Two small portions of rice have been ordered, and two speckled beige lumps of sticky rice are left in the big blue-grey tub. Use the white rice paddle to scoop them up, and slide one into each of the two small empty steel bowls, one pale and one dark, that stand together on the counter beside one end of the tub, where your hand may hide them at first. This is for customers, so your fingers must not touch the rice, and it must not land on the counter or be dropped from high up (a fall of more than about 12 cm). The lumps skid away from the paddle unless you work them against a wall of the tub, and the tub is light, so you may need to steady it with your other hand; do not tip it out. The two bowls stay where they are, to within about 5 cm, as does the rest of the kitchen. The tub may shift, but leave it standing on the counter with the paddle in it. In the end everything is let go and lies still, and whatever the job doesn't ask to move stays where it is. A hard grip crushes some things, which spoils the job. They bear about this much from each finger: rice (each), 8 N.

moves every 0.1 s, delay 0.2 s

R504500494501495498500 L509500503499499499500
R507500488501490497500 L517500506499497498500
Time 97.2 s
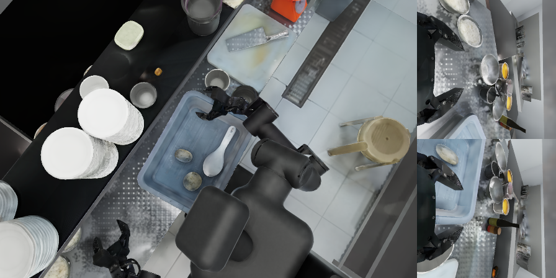C582 R489772331423558526532500595103e592722249 L393771196447558562578504563103e509725130

R513500480502485495491e532478523 L528499510499496496494e516490491
R517500475503481493491e537472528 L534499511498495495494e517487487
R522502470504477490487 L542500513496496495491
R522501468503476491491 L545500516497495495493
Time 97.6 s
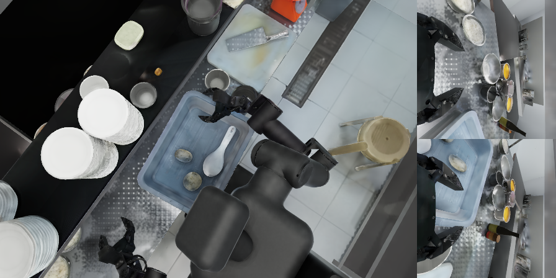C582 R492771324423563512511495599097e600716255 L402770199445562557573502568100e515722130

R522500469503476491488 L549499518497494494491
R523500470504476491492 L551499518497493493494e522485497
R522499469504475491488 L552497520498493493491e519484494
R522500469503475491492 L552498518497494494494
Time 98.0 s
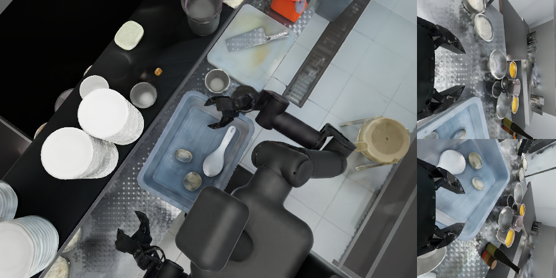C582 R501771310431572489475491596084e610705265 L420770205445569547566501575090e525717131

R521500469503476491488 L552498519497494494491
R522500469504476491492 L553499519497493493494
R521499468504475491488 L549498519498493493492e515489504
R513499482502486495492e502488514 L530499513500497495494e502495494
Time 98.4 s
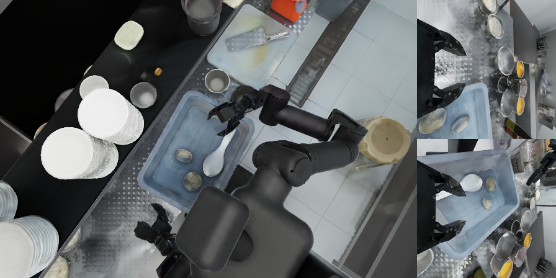C582 R509771297449581471441492581071e614696274 L440769211445575536557502582080e532712132

R504500493500496499494e501497504 L509500504e494500491
R502501499e500500500 Le493501491
R509500487501490496500 L516499505499497499500
R509500487501490496495e500493511 L516499506499497499500e502498499
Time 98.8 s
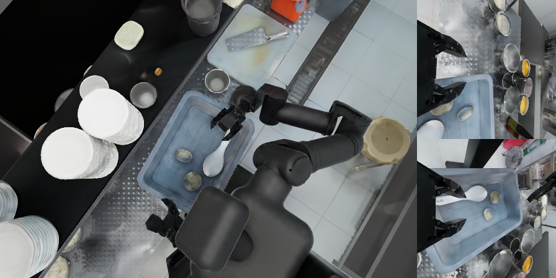C582 R512771293456583466431493573063e615692279 L448769214448578535555499584075e534710131

R503499493500496499495e500496505 L512501506e495502495
R502501498e500499500 Le491504493
R507500488501491497500 L511499504499499499500
R507499489501491497500e499494509 L511499504e498502499
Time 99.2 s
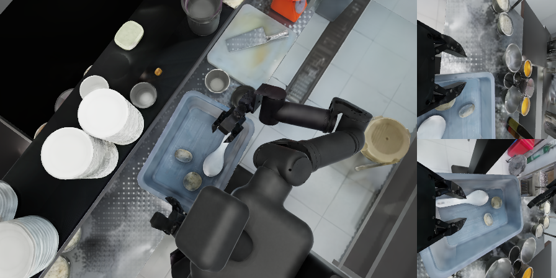C582 R515771290462585463425495566059e615690282 L452769215448579533553499585075e533710130

R503499494500496499500e500498504 L507500504e493503496
R501501499e500500500 Le490505494
Re500500500 Le490504494
Re500500500 Le490504494
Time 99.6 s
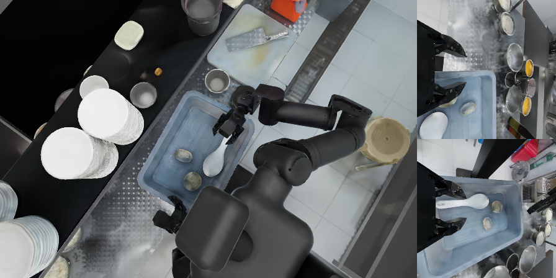C582 R516770287467586462420496560058e615689284 L455769216449580531552499586075e531711128

Re500500500 Le490504495
R507500489501492497500 L512500504499498498500
R507499489501492497500 L513500504499498498495
R502499494500497499500 L509500504500499498495e496502498
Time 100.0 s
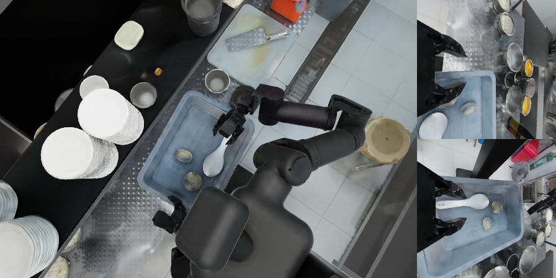C582 R518771286470587461418498557058e615689284 L456769216448580530550501586075e529712127

L502500500e493502496
L500500501
hold
L502500500
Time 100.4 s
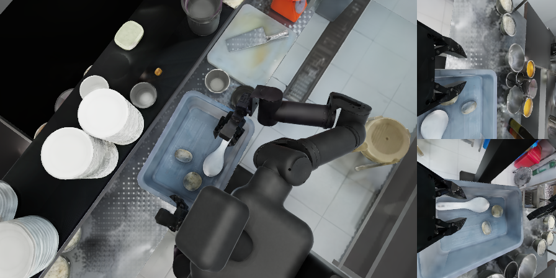C582 R518770284472587460416498555058e615688286 L458769217449581529550500587070e529712128

hold
hold
hold
hold
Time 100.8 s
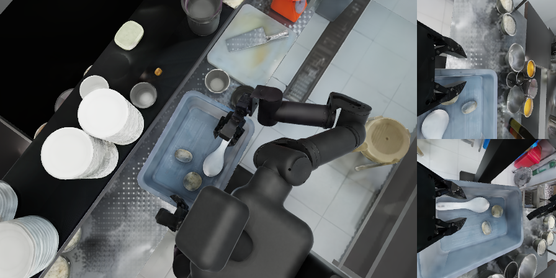C582 R518770284472588460416498555058e615688286 L458769217449581529550500587070e529712127

hold
R501508497499499501500 L498506503
R501516495498498501500 L496512506
R501528493497498501500 L495515507
R500535491496497502500 L495516507499499499500e481513501
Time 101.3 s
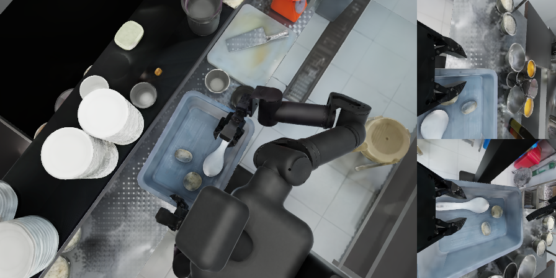C582 R519774283472587459416499554058e614689287 L458771218449581529550500587070e527714128

R502542488495497501500 L494519507e477514499
R502546488495497502500 L490520506
R500542491495498502500 L494519504
R499537496495499502500 L496517503
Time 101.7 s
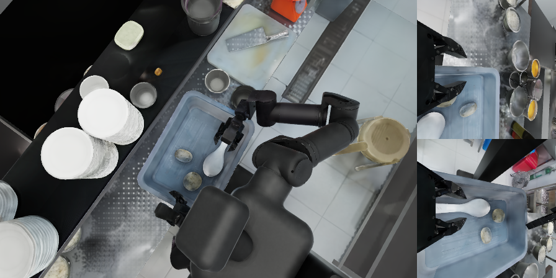C582 R519790278472583452413499550058e609694289 L455779221450582528549500587070e521718128

R497527499496499503500 L497514503e482506495
R497520501497500502500 L498513502e480506493
R496510502 L497508500
R496503502 L500503500
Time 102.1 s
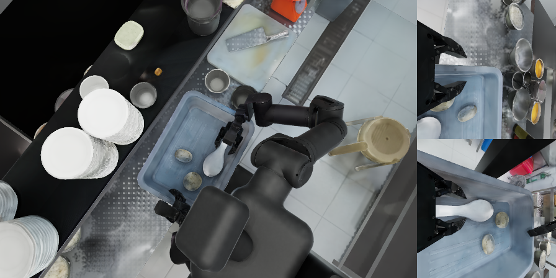C582 R520802276471579446412500548058e604700290 L454785222450582528549500587070e517720128

R497500501
hold
hold
hold
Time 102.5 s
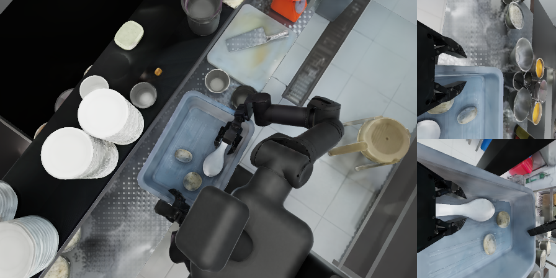C582 R519803277470579446413500549058e603702290 L454785222450582528549500587070e515720127

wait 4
R499502501
R498505502
R498505501
R499505501 Le488502495
R500506500 Le486502494
R500504500 L498500500
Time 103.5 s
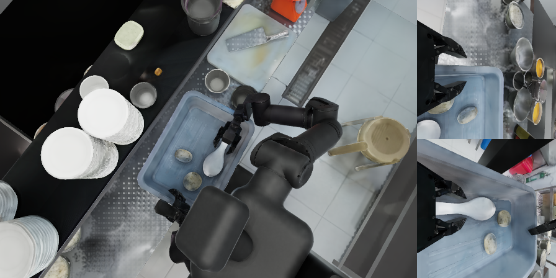C582 R518805277470579446413500549058e602704290 L455785222450582528548499587070e515721127

R499503500
R499504500
R500505500 Le488501495
R500505500 Le487501494
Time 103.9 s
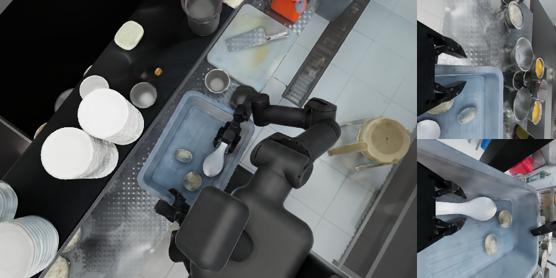C582 R518807277470579446413500549058e601705289 L454785222450582528549500587070e512721126

R500505500
R500505500
R500500500
R500500500500500500500
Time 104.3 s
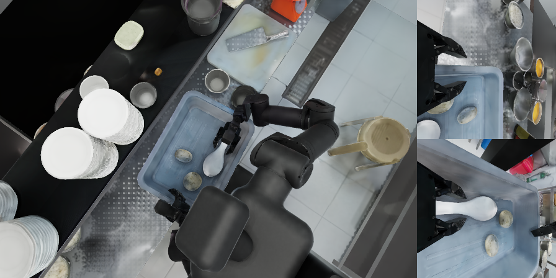C582 R518808277470578446412499548060e600706289 L454785222450582528549500587070e510721125

R501500500500500500495
hold
R501499501500500500507
R501498501
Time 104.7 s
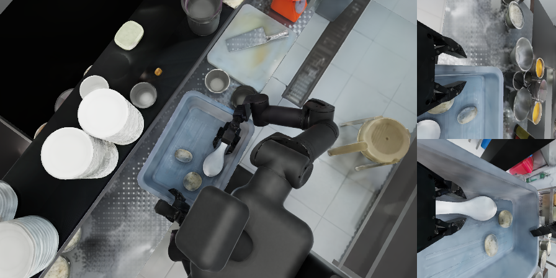C582 R518808277470578446412499548057e600706289 L454785222450582528549500587070e509721125

R501498501500500500490 L500500500500500500460
R501499501500500500460 L500500500500500500460
R501499501500500499460 L500500500500500500460
R501500501501500499460 L500500500500500500460
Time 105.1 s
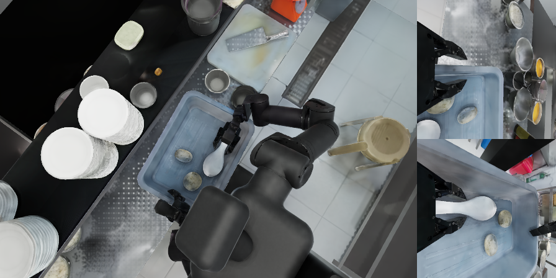C582 R518807277469578445412499548044e600706289 L454785222450582528549500587042e509721125

R501500501500500500460 L500500500500500500469
R502501501500500500460 L499500500500500500471
L499500500500500500471
L500500500500500500471
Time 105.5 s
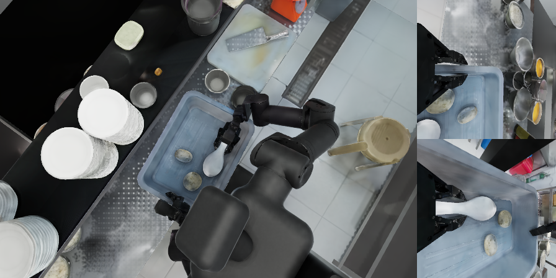C582 R518807277469578445412499548045e600705289 L454785222450582528549500587030e509721125

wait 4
R495495503505499500490
R489489505509497500490
R480479505513494501490
R474473503517493501490
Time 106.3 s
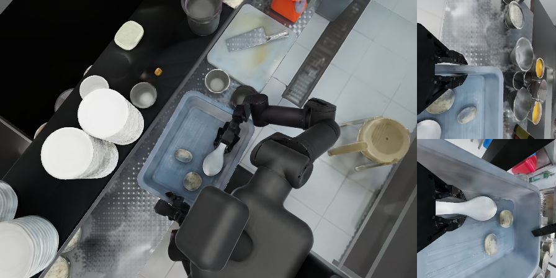C582 R516806279471582451411497546045e601704290 L454785222450582528549500587030e509721125

R469470500519492501490
R467470497520490502490
R465473493520490502490
R465477491520490502490
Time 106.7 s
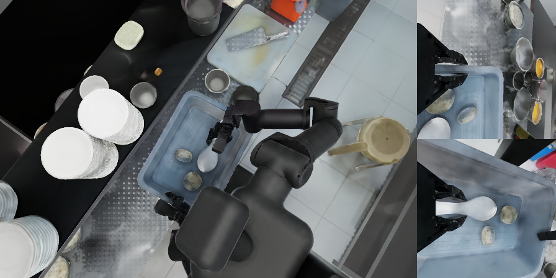C582 R506796283476594476407485533045e600704291 L454785222450582528549500587030e509721125

R466482486518491502490
R468487485517492502490
R477498477504495501490
R487507470492498501490
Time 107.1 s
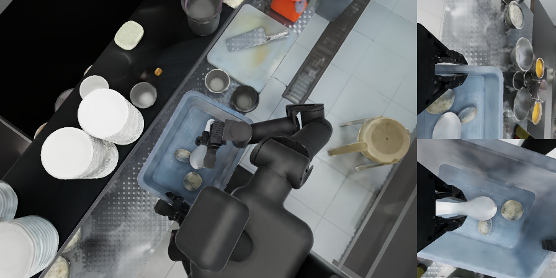C582 R494790283477597505404477515045e594711289 L454785222450582528549500587030e509721125

R494512474488501500490
R496514471486502500490
R496514473486502500490
R497514472485502500490
